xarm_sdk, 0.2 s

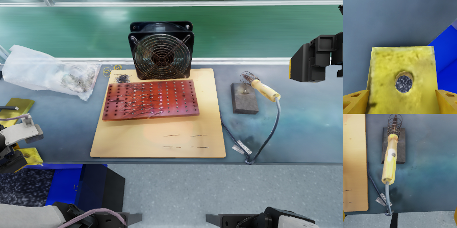R 275 -280 311, 49 -3 -87, -4 -100 1, 94. L 184 459 57, -2 6 -100, -74 -68 -3, 53. Camera 51 -1 553, 48 2 -88, 1 -100 -1
right.set_servo_cartesian([275.2, -279.6, 311.3, 179.2, -29.1, -1.7])
right.set_gripper_position(850)
left.set_servo_cartesian([183.8, 458.9, 57.5, -178.4, 3.4, -47.4])
left.set_gripper_position(479)

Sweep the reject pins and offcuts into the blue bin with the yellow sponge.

right.set_servo_cartesian([275.3, -279.6, 311.5, 179.2, -29.1, -1.7])
left.set_servo_cartesian([150.9, 484.4, 55.3, -180.4, 2.8, -48.9])
left.set_gripper_position(118)
